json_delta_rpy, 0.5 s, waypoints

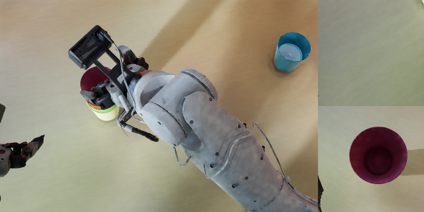R 560 -18 239, 66 40 -64, 52 -86 0, 102. L 522 179 174, 66 -39 -64, -52 -86 0, 102. Camera 179 -12 1037, 34 -10 -94, -29 -96 0

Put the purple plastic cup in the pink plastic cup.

{"done": true}
